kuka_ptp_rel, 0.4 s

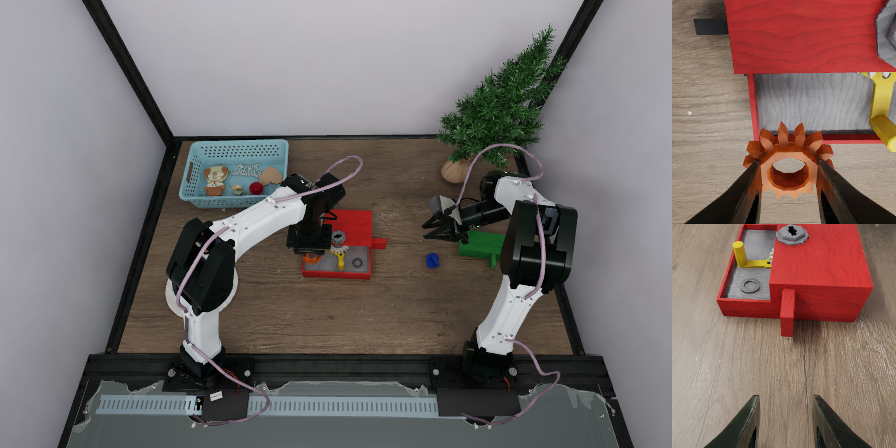R joints -10 111 75 -69 -55 -109, 325 -224 108, 0 83 -55, 100 0 -1, 28. L joints -41 111 90 -70 1 -36, 271 72 98, -1 1 -100, -6 -100 0, 28. Camera -168 -8 952, 52 2 -85, 0 -100 -2

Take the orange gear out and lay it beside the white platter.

R: GRIP(28.4)
L: PTP_REL {A1 0.57, A2 -12.10, A3 -16.27, A4 3.85, A5 -0.29, A6 2.77}
L: GRIP(25.2)
